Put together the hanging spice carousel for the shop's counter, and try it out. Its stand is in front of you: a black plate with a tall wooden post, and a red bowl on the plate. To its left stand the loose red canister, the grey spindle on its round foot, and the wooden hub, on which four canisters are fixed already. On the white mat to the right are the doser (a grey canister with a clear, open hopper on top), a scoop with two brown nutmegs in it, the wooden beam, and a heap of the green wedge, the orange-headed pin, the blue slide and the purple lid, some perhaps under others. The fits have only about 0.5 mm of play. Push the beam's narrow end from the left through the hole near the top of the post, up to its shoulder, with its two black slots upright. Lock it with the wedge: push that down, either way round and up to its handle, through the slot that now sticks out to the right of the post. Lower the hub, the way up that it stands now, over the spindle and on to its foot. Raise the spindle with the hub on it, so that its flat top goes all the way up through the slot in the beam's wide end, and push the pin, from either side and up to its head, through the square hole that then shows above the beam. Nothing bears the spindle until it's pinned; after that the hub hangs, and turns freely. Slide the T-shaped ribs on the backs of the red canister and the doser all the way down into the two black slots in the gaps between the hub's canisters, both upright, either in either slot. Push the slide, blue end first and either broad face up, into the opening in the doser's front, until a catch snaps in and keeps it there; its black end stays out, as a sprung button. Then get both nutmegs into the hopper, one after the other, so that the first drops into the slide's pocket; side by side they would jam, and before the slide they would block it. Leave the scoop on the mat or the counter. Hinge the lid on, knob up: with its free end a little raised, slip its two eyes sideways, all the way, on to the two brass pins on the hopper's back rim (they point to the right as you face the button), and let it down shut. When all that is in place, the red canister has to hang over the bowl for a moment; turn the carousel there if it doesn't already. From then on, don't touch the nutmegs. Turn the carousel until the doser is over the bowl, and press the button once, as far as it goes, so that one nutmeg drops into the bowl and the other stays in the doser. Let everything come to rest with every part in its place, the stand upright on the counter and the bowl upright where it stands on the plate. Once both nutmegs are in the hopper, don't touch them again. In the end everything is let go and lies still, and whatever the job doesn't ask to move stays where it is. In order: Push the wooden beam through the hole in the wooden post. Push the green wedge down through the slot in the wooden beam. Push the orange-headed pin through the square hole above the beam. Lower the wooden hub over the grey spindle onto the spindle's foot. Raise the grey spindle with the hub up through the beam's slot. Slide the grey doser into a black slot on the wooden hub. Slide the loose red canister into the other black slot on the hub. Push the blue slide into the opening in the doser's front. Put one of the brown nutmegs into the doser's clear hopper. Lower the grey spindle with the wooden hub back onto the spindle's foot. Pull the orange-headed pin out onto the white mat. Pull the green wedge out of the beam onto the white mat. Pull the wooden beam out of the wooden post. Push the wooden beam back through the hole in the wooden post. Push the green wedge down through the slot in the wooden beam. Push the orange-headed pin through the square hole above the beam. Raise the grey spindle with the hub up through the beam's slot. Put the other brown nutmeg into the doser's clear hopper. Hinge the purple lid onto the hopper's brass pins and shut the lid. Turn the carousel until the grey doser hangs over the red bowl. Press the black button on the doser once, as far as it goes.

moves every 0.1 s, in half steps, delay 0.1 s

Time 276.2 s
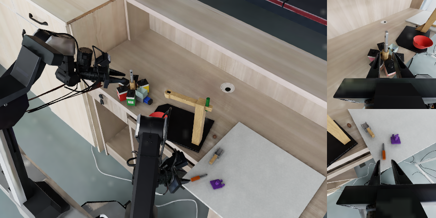C549 R520756392577557528535499406027 L458740501595529512512501401030

hold
hold
hold
hold
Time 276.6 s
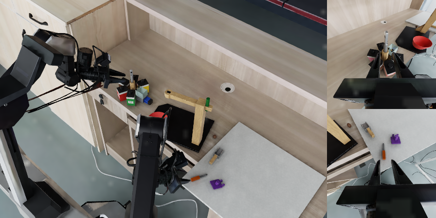C549 R520756392577557528535499406027 L458740501595529512512500401030

R514512505500498502500 L513506501
R523522511 L521512503
R529528507 L523512502
R523524509 L519512501
R518520508 L515508502
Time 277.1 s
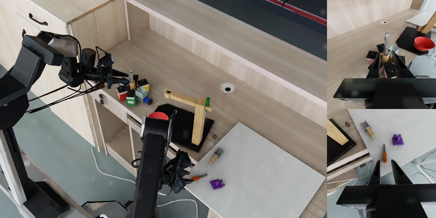C549 R524760394576558529536499407027 L462742502595529512513500401030

R512512505 L511506501
R509510504 L511506501
R509510504 L511506503
R511510503 L515506502
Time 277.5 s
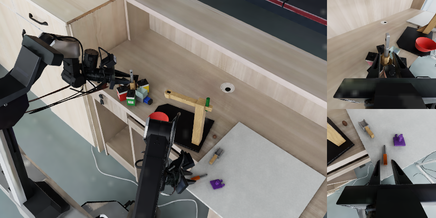C549 R526762395576558528536499407027 L464743502595529512513500401030

R509510504 L513506503
R507508504 L510506500
R507508504 L509506502
R505504503502500500472 L506504500500502500470
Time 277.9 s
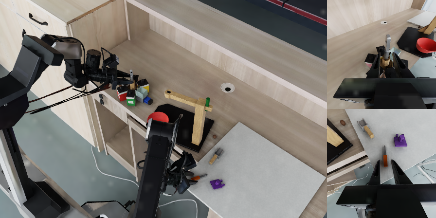C549 R528763396577558528535499406027 L466744502595529512513500401030

R502502501502500500472 L504502501500502500470
R500502502500500500485 L500502500500500500484
R500502500500500500491 L500502500500500500489
R500500500500500500491 L500502500500500500489
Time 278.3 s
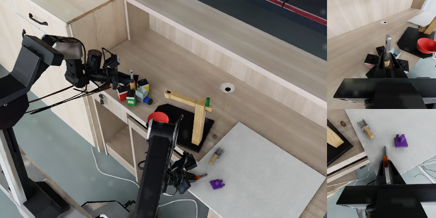C549 R528764396577557529535500406009 L467744503595529512512500401012

R500500500500500500491 L500502500500500500489
hold
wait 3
R493462506500496500491 L500464498
R484424512498492500491 L500426498
